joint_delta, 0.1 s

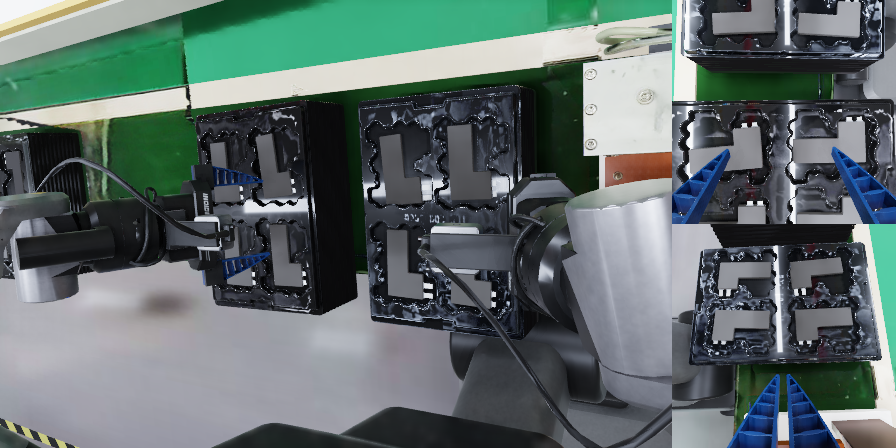R joints -87 -68 104 -138 122 -33 102, 217 -39 174, 0 50 -87, 100 -1 0, 7. L joints 53 157 -12 -115 47 -35 86, 224 335 161, 1 -41 -91, -100 -3 1, 101. Camera 304 -195 781, -12 53 -84, -6 -85 -53

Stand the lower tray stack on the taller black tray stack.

R500500500500500500500499 L490503512476511519504500
